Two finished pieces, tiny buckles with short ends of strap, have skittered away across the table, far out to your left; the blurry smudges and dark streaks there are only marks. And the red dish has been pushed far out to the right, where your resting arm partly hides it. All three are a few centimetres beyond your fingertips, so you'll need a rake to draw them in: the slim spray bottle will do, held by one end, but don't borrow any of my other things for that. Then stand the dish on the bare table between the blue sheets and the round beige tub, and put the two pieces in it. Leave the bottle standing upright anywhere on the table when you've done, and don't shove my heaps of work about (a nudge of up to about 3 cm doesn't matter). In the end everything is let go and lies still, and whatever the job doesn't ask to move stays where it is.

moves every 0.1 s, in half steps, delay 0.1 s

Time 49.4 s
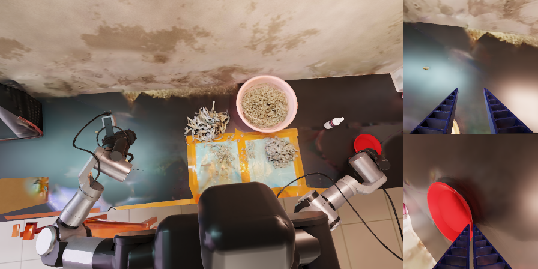C576 R692776297551580531431559458007e605711235 L419735315484577562597501524044e400686216

R496504498
R498504500
R498504498
R498504498
R498504498
R496504498
R496504498
R498504498
R498504498
R498504498
R498504498
R498504498
R483478493502498500495
R467452487502494498495
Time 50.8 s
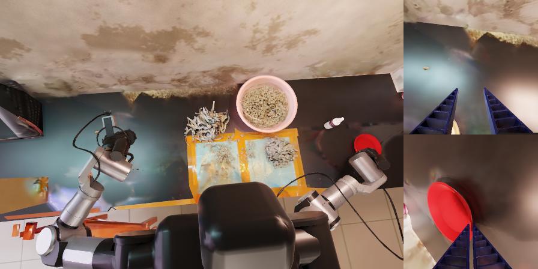C576 R691775297550581531431559458006e603712233 L419735315484577562597501524044e400686216

R453418480505492492495
R449388480507492488495
R439382483507492488495
R435382487509490487495
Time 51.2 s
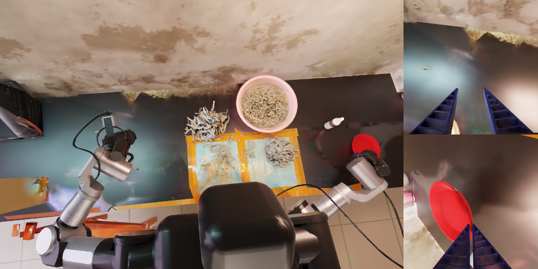C576 R678757292551578536436562455006e596717225 L419735315484577562597501524044e400686216

R417404510509480489495
R401426531507472492495e483504459
R390454554504468494495e491502465
R391474562502466494495
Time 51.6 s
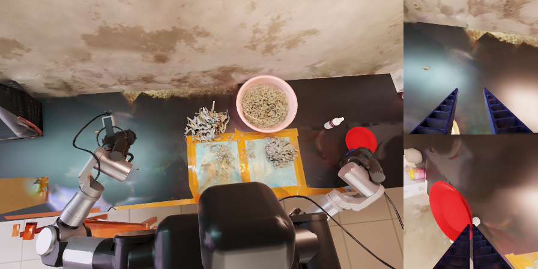C576 R659743298548574548448568448006e589719219 L419735315484577562597501524044e400686216

R386486570504466496495
R388486570504466496495
R385484567504466496495e507496486
R379484563504466496495e517494483
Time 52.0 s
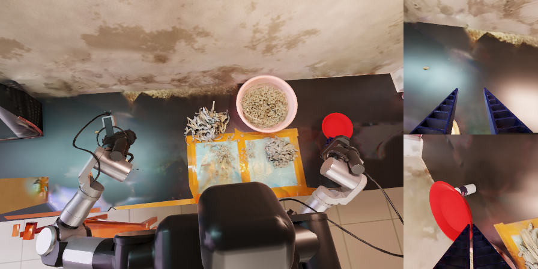C576 R635741312535572560462569439006e586720217 L419735315484577562597501524044e400686216

R378492547502462496495
R374492543504462498495
R373494534504464498495
R367496528502462500495e519494493
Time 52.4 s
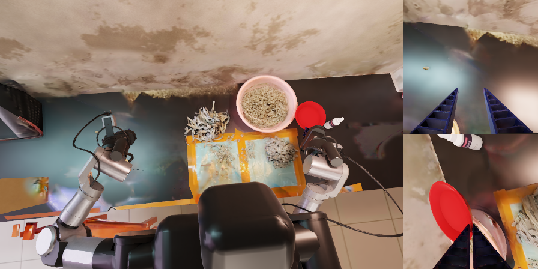C576 R609740320519571568480570432006e588719216 L419735315484577562597501524044e400686216

R368496522502462500495e533492494
R370500516500462498495
R366500516502462500495
R366496520504462498495e514498525
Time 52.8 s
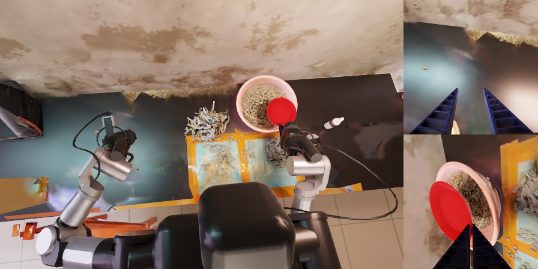C576 R582741324500572570499570428006e589719217 L419735315484577562597501524044e400686216

R364496520502464500495e519496536
R366498518502462498495
R367498514502462500495
R367498512502462500495
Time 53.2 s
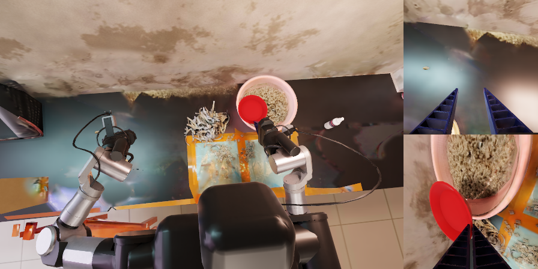C576 R555742327482571568519570431006e590719225 L419735315484577562597501524044e400686216

R364502498502460500495e498496548
R367508484502460500495e503494542
R374514466500460498495
R377516453498460498495
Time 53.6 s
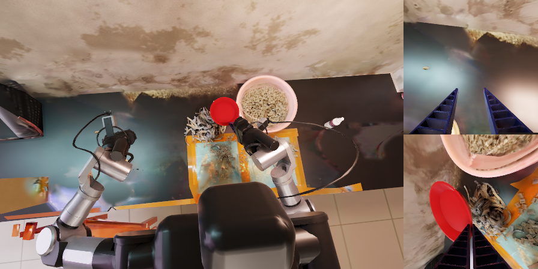C576 R528744323464572560538570439006e588718233 L419735315484577562597501524044e400686216

R384518437496460498495
R391522428496460496495e492498523
R394524422496462496495e492496523
R394524422498460496495
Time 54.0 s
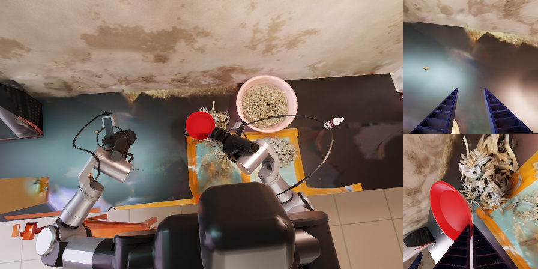C576 R505750309452575545556566450006e584719237 L419735315484577562597501524044e400686216

R394524422498460498495
R394522422498462498495
R396524420498462496495
R396524420498462496495e460488549
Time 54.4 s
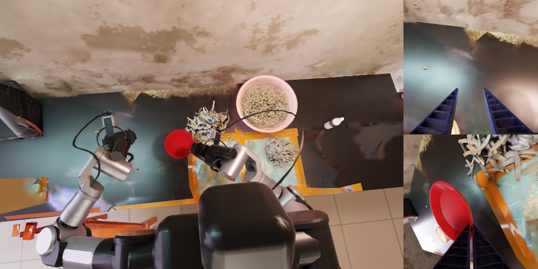C576 R484756292444578529570563466006e577718242 L419735315484577562597501524044e400686216

R407546431496468498495e467488544
R420568444498474498495
R449574462498488498495
R469564480
